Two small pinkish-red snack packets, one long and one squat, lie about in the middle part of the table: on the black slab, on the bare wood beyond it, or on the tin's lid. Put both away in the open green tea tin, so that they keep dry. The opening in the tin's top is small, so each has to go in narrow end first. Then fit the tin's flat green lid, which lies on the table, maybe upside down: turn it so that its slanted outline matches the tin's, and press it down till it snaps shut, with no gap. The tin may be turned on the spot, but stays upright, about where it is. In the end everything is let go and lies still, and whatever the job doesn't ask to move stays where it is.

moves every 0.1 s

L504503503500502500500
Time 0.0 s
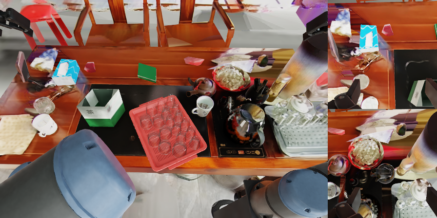C555 R611583371501588548600501496087 L386582377500588548600501499087

L508505506500504499500
L517512514500508499500
L523517520500511498500
L536525528501517497500
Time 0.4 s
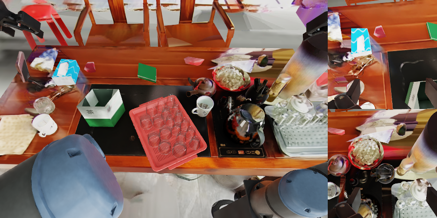C555 R611583371501588548600501496087 L391586381505588548600500491087

L543529532501520496500
L552534537501523496500
L555537539501524496500
L558538540502525495500
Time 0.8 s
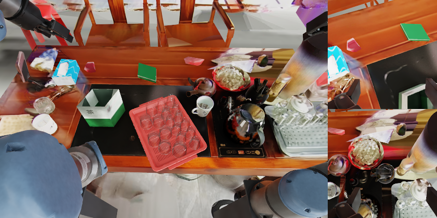C555 R611583371501588548600501496087 L411599395524586545592495461087

L559538539502525495500
L558538538502524495500
L558538538502524495500
L558538539503524494500
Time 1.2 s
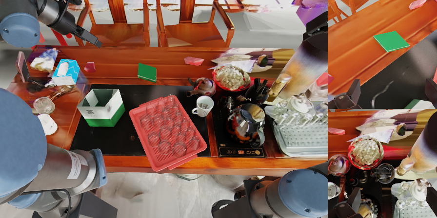C555 R611583371501588548600501496087 L429611407540583538578492438087

L558537539503524494500
L558537539503523494500
L557537539503522494500
L558537539503522493500
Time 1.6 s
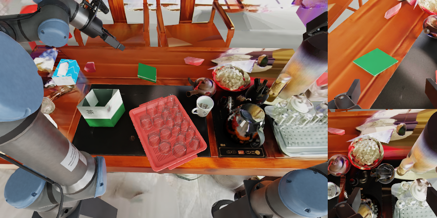C555 R611583371501588548600501496087 L453626423557578526553489416087

L557537539504522492500
L558537539504521492500
L557537539504521492500
L557538539503520492500
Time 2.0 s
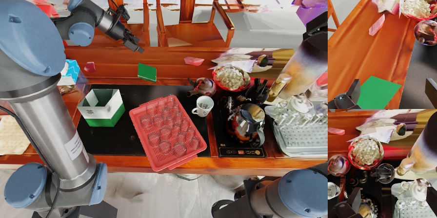C555 R611583371501588548600501496087 L473639437570570512527489404087

L557538539503520492500
L557539539504519492500
L557538539504520492500
L557539539504519491500
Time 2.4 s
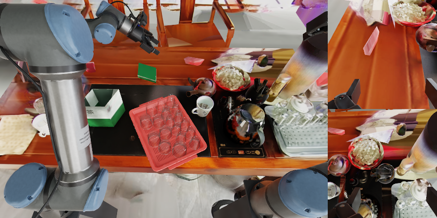C555 R611583371501588548600501496087 L494652451578563497502493400087

L557538539503518491500
L554537536503516491500
L550535533502515491500
L541530525502512492500
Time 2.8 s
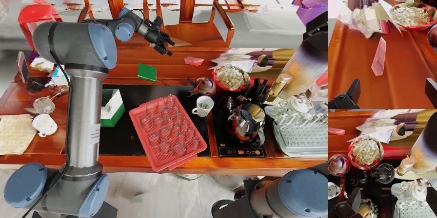C555 R611583371501588548600501496087 L513665464582554483482497402087

L534526519502510494500
L522516511501506496500
L515512508501504497500
L506505503
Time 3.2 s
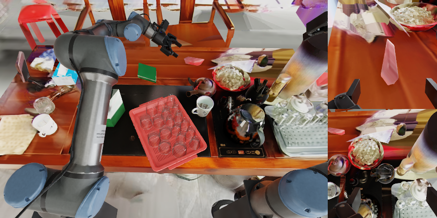C555 R611583371501588548600501496087 L521671468584550477474500403087

L503503502
hold
hold
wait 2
L503503499500500500473
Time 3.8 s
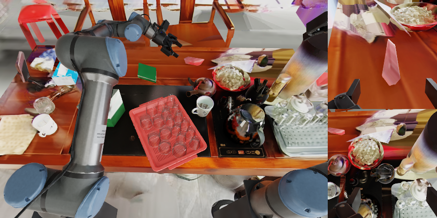C555 R611583371501588548600501496087 L521671469584550477474500404087

L505506498500500500473
L512511496499500501474
L516516495499500501490
L521519494
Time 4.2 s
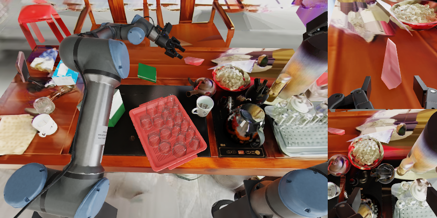C555 R611583371501588548600501496087 L525675467583550477474500404060

L521520494
L519518493
L517515494
L513510496
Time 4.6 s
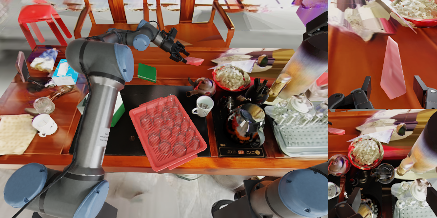C555 R611583371501588548600501496087 L532681465583550477473500404060

L510508497
L506504498500500500460
L504502499500500500460
L502501499500500500460
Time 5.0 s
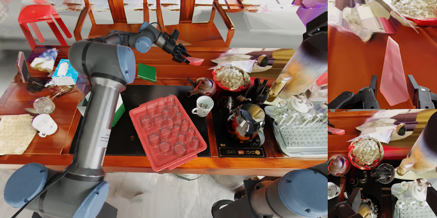C555 R611583371501588548600501496087 L534682465583550477473500404043

L501501500500500500460
L500501500500500500471
L500500500500500500476
L500500500500500500476
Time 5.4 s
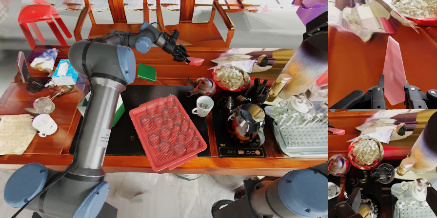C555 R611583371501588548600501496087 L534682465583550477473500404023

L500500500500500500476
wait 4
L500497500
L499494500
L497483498498499501490
L494472498497498502490
L489457495495497505490
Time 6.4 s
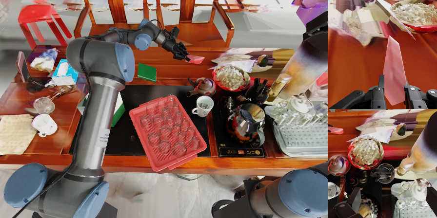C555 R611583371501588548600501496087 L533676464583551476475496403023

L485449494494496507490
L478438488491494509490
L474434485490493510490
L469432480488491512490
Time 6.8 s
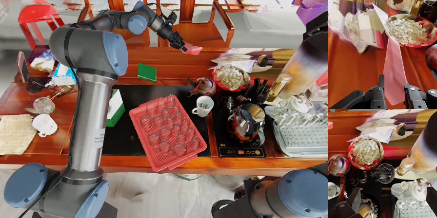C555 R611583371501588548600501496087 L526655459578557476483483403023

L467433479487491514490
L463437474486489515490
L460439472485488516490
L456445467484486518490
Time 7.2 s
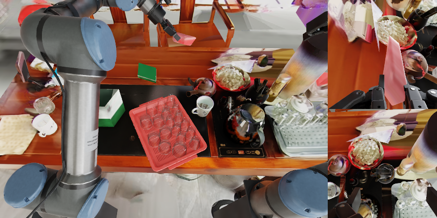C555 R611583371501588548600501496087 L512634450570567475501464407023

L453450465483486519490
L450460459483484520490
L447466456483483521490
L445476451483482522490
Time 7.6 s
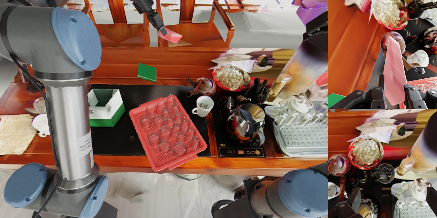C555 R611583371501588548600501496087 L497621437558576472526450418023

L444482450483482523490
L444491447484481523490
L444495447485481523490
L444502445486481523490
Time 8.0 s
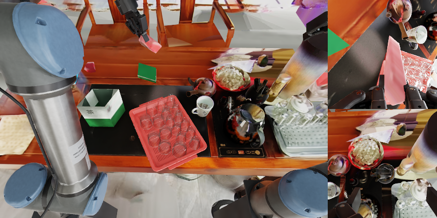C555 R611583371501588548600501496087 L474617416540585466562447442023

L445504445486482523490
L446507443487482524490
L447507443488482524490
L447506442490482524490
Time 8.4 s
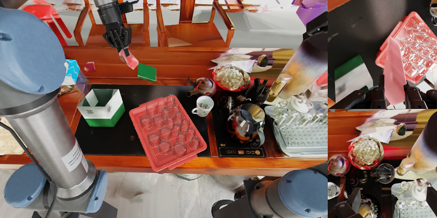C555 R611583371501588548600501496087 L455620396522588459586462466022

L448504442491482524490
L451501444492483523490
L454500446493484522490
L462498455494487518490
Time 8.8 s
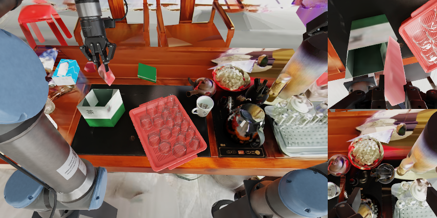C555 R611583371501588548600501496087 L438621376506588453598486488022

L469498462496489515490
L480497476497493510490
L486497482499495508490
L493498492499498504490
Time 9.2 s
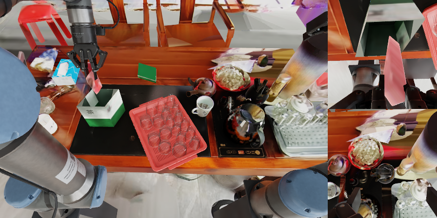C555 R611583371501588548600501496087 L431620367499586450600499497022

L496499496
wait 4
L499501500
L499504500498499500490
L499512500497499500490
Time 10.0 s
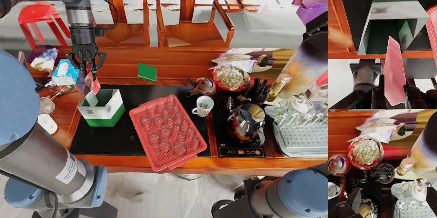C555 R611583371501588548600501496087 L430620367499586449600500498022

L499518500496499500490
L499526500
L499529500
L500533500
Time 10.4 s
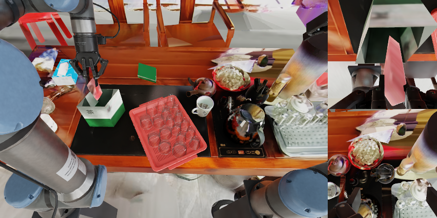C555 R611583371501588548600501496087 L429630367499584446600500499022

L500533500
L501534500
L501533500
L501530500
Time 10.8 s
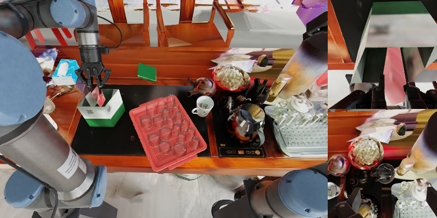C555 R611583371501588548600501496087 L429640367499584446600500499022

L500528499
L500522499
L500517499
L501510500
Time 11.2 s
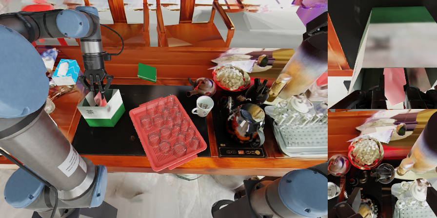C555 R611583371501588548600501496087 L429649367499584446600500499022

L501507499
L501503499
L500502499
hold
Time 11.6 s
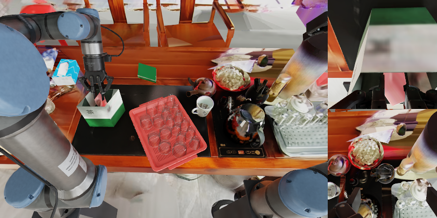C555 R611583371501588548600501496087 L429650367499584446600500499022

hold
L501501500499499500514
L501500500499499500513
L500500500499499500513
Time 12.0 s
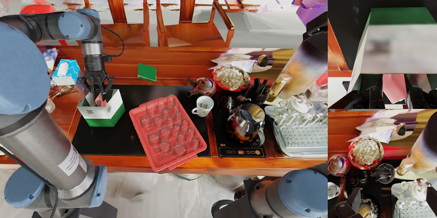C555 R611583371501588548600501496087 L430650367500584446600500499028

L500499500500500500508
hold
hold
L500495500
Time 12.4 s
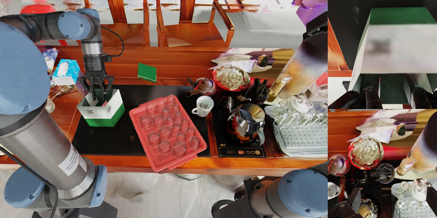C555 R611583371501588548600501496087 L430650367500584446600500499035

L500491500
L500481500
L500474500502500500500
L500467495508500500540
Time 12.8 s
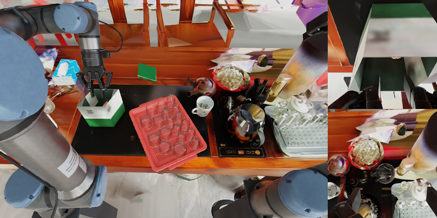C555 R611583371501588548600501496087 L430643367500585447600500499036

L500466490513500500540
L500469482522500500540
L500473478528500499538
L500478476531500499525
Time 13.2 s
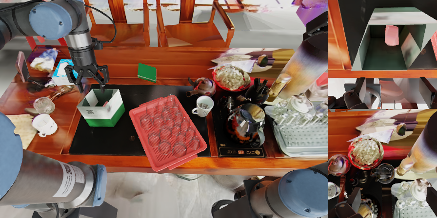C555 R611583371501588548600501496087 L430632360500596473600500499080

L500480478529500500513
L500486484522500500500
L500490488515500500500
L500496495507500500500
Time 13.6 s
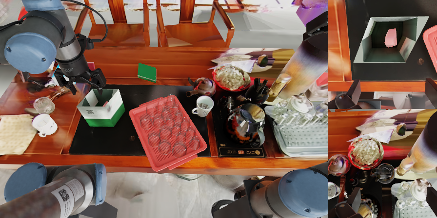C555 R611583371501588548600501496087 L429627355500600498600500499087

L500499498
hold
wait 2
L499502505500498500500
L497504510500497501500
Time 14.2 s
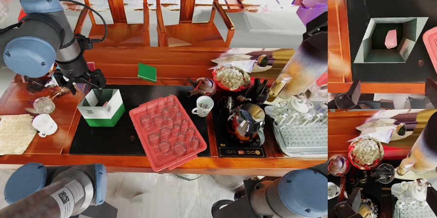C555 R611583371501588548600501496087 L429627355500600500600500500087

L493509522501493503500
L489511530502490504500
L485517544503485506500
L482520551504483507500
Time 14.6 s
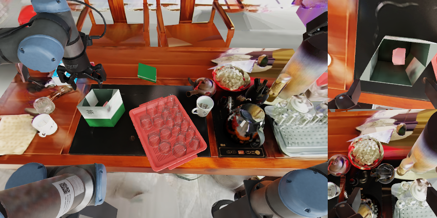C555 R611583371501588548600501496087 L425632367494600502599505514087

L479526561505480508500
L478527564506478508500
L477528566507477508500
L478528566507477508500
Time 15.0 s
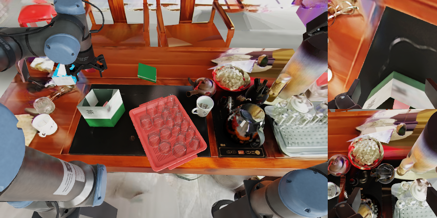C555 R611583371501588548600501496087 L417642390483598507590513541087

L478528566508478508500
L478528567509478507500
L477528566510478507500
L477529566510478507500
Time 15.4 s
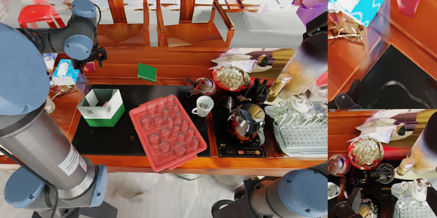C555 R611583371501588548600501496087 L409652414471595511574514566087

L477529566511477507500
L478529566512478506500
L479527562512479505500
L480527559511481505500
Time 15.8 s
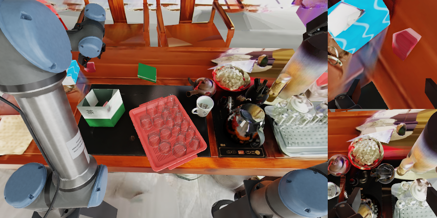C555 R611583371501588548600501496087 L402661435462591515555509583087

L483523549509484504500
L486520541508486504500
L491513526506491502500
L493509519504494502500
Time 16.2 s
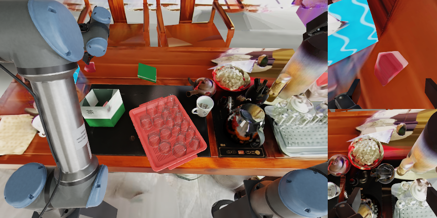C555 R611583371501588548600501496087 L397668451454587517538502592087

L497504508502498501500
L498502505
hold
hold
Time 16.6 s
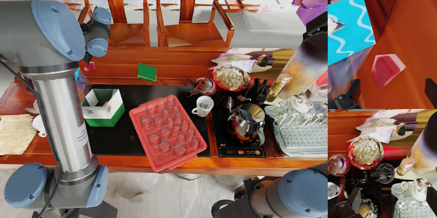C555 R611583371501588548600501496087 L396669452453587518537501593087

hold
L498504501
L496507501
L491515502500499500500
L488521503
L485527504
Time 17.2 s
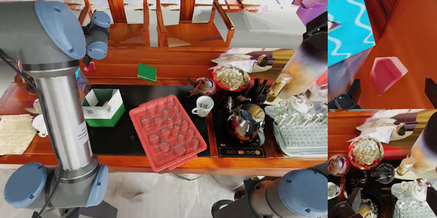C555 R611583371501588548600501496087 L393674453453587518536501593087

L484528504500500499500
L486526503
L488523503
L492517502
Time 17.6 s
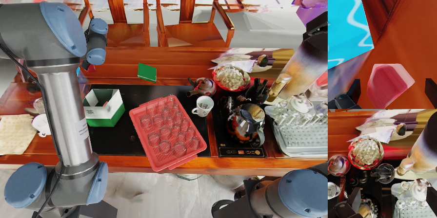C555 R611583371501588548600501496087 L388683455454587518536500593087

L494513501
L497508501500500500460
L498506500500500500460
L498503500500500500460
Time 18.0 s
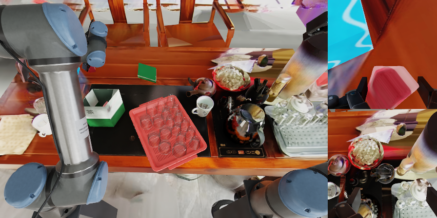C555 R611583371501588548600501496087 L387686455454587518536500593070

L499501500500500500460
L500502499500500500460
L500502499500500500460
L500501499500500500460
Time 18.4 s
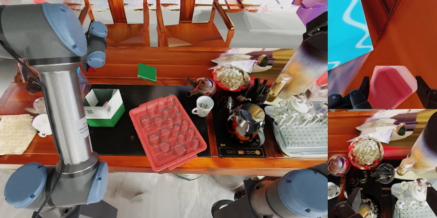C555 R611583371501588548600501496087 L387686455453587518536499593064

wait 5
L500498499
L500494499
L501484497498501499490
L502474496497501499490
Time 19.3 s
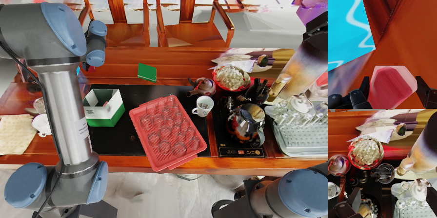C555 R611583371501588548600501496087 L387685454454587517536501593064

L505459493495503498490
L507451490494504498490
L511440483491506496490
L512436478490507495490
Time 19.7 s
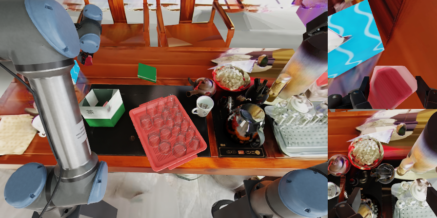C555 R611583371501588548600501496087 L390667449458590510542509590064

L515434471487509494490
L515435468486510493490
L519439462484511491490
L520442458483511490490
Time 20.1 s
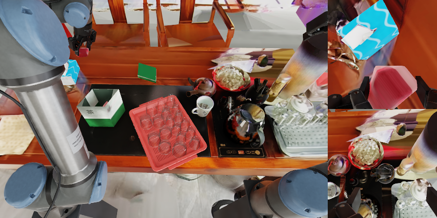C555 R611583371501588548600501496087 L396645436468595497554521581063

L523452451480512488490
L525458448479513486460
L528470442478514483460
L529478439478514481460
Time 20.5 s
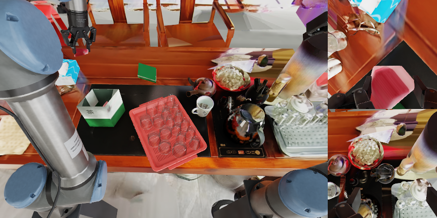C555 R611583371501588548600501496087 L406632416483595474571530564058

L530490436478513479460
L531497436478512478490
L532505434479510477490
L532508434479510476490
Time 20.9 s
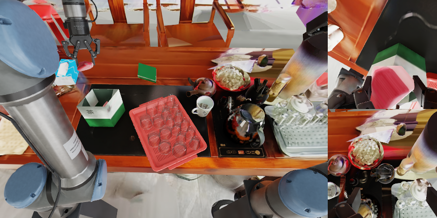C555 R611583371501588548600501496087 L417632393503586449587523544058

L531509437481508476490
L529507441483506477490
L524504452487504481490
L520501460489503484490
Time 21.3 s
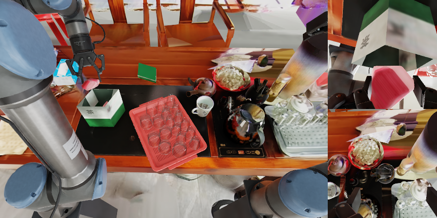C555 R611583371501588548600501496087 L426634374519571433593508535058

L513499474493502489490
L509499481495500492490
L504499492499500497490
L502499497
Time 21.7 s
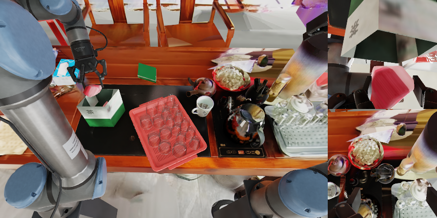C555 R611583371501588548600501496087 L430634366526563427594500534058

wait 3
L500501502
L500504502
L500510503
L500515503
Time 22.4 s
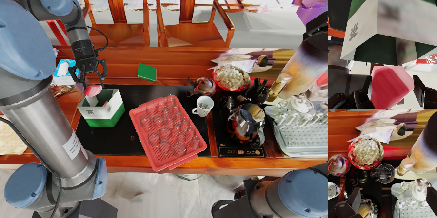C555 R611583371501588548600501496087 L430636367525564428594500533058

L500518502
L500519501
L500516500
L500514500
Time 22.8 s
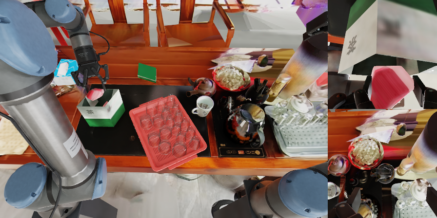C555 R611583371501588548600501496087 L430642367525564428594500533058

L500509500
L500507500
L500503500
L500502499
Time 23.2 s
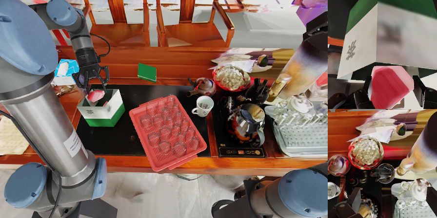C555 R611583371501588548600501496087 L430644367525564428594500533057

hold
hold
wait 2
L500500500501500500526
L500500500501500500526
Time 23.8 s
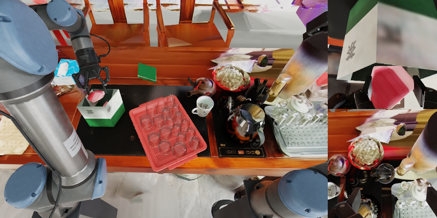C555 R611583371501588548600501496087 L430644367525564428594500533060

L500500500501500500526
L500499500500500500520
L500499500500500500508
hold
